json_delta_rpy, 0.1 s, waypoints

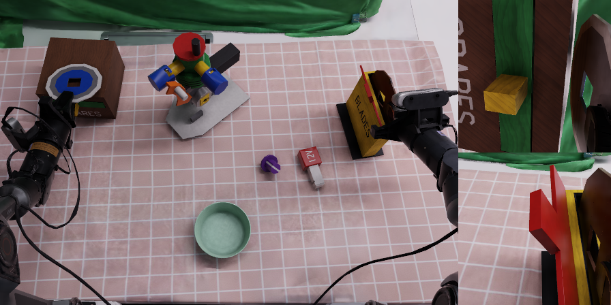R 403 -335 178, 81 15 -57, 18 -98 0, 3. L 437 338 137, 97 -5 -24, 24 -1 97, 3. Camera 10 -3 912, 37 -1 -93, 1 -100 1

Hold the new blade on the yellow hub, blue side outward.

{"right": {"position": {"x": 0.1, "y": 0.0, "z": 0.1}, "rotation": {"roll": -0.1, "pitch": 0.0, "yaw": 0.2}, "grip": 0.00}, "left": {"position": {"x": -2.1, "y": 0.2, "z": 12.4}, "rotation": {"roll": 0.0, "pitch": -1.2, "yaw": 0.2}, "grip": 0.00}}
